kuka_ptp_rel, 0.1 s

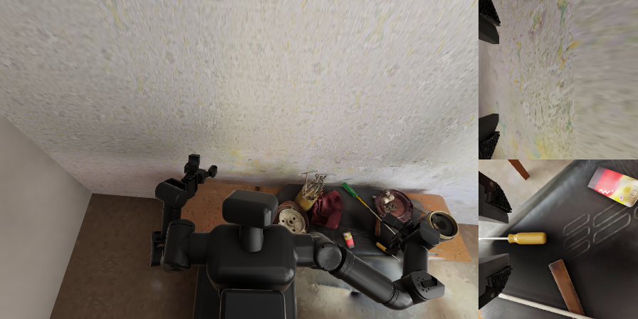R joints 56 -58 -45 -82 9 8 69, 133 -708 80, -1 0 -100, 76 -65 -1, 40. L joints -3 19 10 -141 49 82 22, 484 226 238, 81 -14 -57, -16 -99 2, 82. Camera -175 32 1387, 51 1 -86, 2 -100 0

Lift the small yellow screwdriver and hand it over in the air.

R: PTP_REL {A1 -0.91, A2 -0.36, A3 1.81, A4 1.00, A5 -0.24, A6 -0.22, A7 -1.00}
R: GRIP(39.1)
